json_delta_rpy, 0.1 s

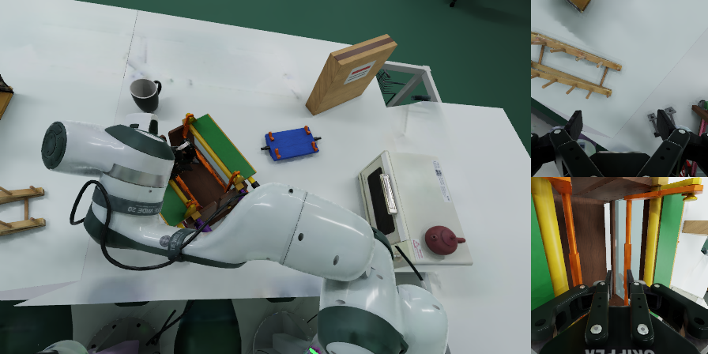R 487 77 220, 37 -48 -80, 49 -62 60, 22. L 470 520 353, 0 0 -100, 63 -78 0, 85. Camera 150 11 868, 43 -18 -89, -2 -98 19

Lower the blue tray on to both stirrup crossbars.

{"right": {"position": {"x": -6.6, "y": 8.2, "z": 17.4}, "grip": 0.26}}
